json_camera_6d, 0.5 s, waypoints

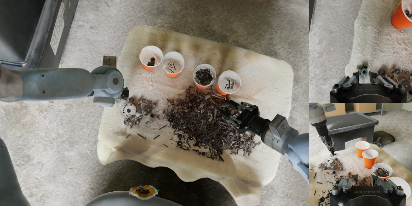R 203 6 1172, -63 -40 67, 67 -72 20, 30. L -126 -20 1326, 2 12 99, 100 6 -3, 24. Camera 1302, 0 -27 -96
{"right": {"position": [0.203, 0.006, 1.172], "rotation": [-0.399, -0.572, -0.717, 0.671, -0.715, 0.197], "gripper": 0.030}, "left": {"position": [-0.126, -0.020, 1.326], "rotation": [0.066, -0.991, 0.118, 0.998, 0.063, -0.030], "gripper": 0.024}}

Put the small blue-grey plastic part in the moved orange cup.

{"right": {"position": [0.203, 0.006, 1.172], "rotation": [-0.399, -0.571, -0.717, 0.670, -0.716, 0.197], "gripper": 0.030}, "left": {"position": [-0.125, -0.020, 1.326], "rotation": [0.065, -0.991, 0.117, 0.998, 0.061, -0.032], "gripper": 0.018}}
